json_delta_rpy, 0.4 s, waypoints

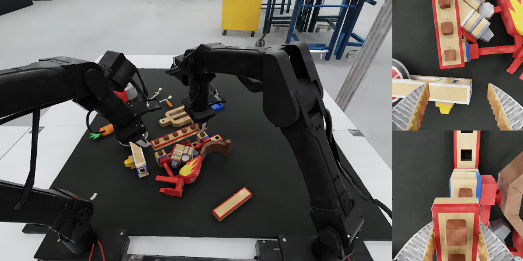R 347 22 117, 11 4 -99, -83 -54 -12, 31. L 232 169 174, 33 -28 -90, -88 -45 -18, 51. Camera -195 -3 566, 75 4 -66, 4 -100 -1

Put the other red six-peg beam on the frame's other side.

{"right": {"position": {"x": -1.3, "y": -4.7, "z": -16.2}, "rotation": {"roll": -2.7, "pitch": 2.0, "yaw": -0.1}, "grip": 0.00}, "left": {"position": {"x": 0.1, "y": 0.0, "z": 0.0}, "grip": 0.55}}
